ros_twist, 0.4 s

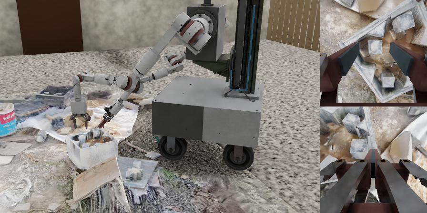R 664 136 150, 53 44 -73, 64 -77 -1, 0. L 723 268 187, 9 -19 -98, -95 -32 -3, 56. Base. Camera -272 1903 995, 28 -90 -34, -96 -30 0

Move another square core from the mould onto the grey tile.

right_twist: {linear: {x: -0.001, y: -0.001, z: 0.000}, angular: {x: 0.00, y: 0.00, z: 0.00}}
right_gripper: {position: 0.000}
left_twist: {linear: {x: 0.003, y: 0.002, z: -0.053}, angular: {x: 0.02, y: -0.01, z: 0.00}}
left_gripper: {position: 0.057}
cmd_vel: {linear: {x: 0.000, y: 0.000}, angular: {z: 0.000}}
